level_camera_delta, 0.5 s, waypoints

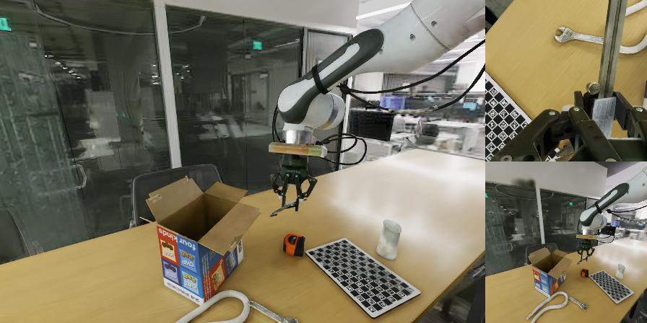R 130 333 618, -13 94 -33, -93 0 36, 36. Camera 608, -1 30 95, 100 3 0

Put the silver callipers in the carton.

R453462548532511490465
